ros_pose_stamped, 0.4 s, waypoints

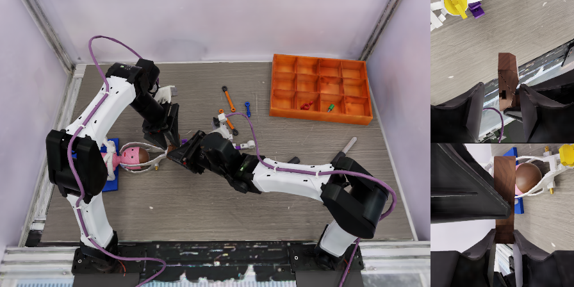R 252 113 168, 59 70 -41, -8 -46 -89, 20. L 293 127 164, -11 -45 -89, -11 -88 46, 41. Camera -162 -9 962, 49 1 -87, -1 -100 -2
right_pose: {position: {x: 0.2517, y: 0.1131, z: 0.1683}, orientation: {x: -0.818, y: 0.192, z: -0.246, w: 0.484}}
right_gripper: {position: 0.0196}
left_pose: {position: {x: 0.2932, y: 0.1268, z: 0.1642}, orientation: {x: 0.969, y: -0.066, z: -0.043, w: 0.235}}
left_gripper: {position: 0.0408}

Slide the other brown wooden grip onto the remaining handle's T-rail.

right_pose: {position: {x: 0.2521, y: 0.1124, z: 0.1706}, orientation: {x: -0.816, y: 0.193, z: -0.247, w: 0.485}}
right_gripper: {position: 0.0000}
left_pose: {position: {x: 0.2962, y: 0.1255, z: 0.1733}, orientation: {x: 0.968, y: -0.069, z: -0.025, w: 0.239}}
left_gripper: {position: 0.0410}
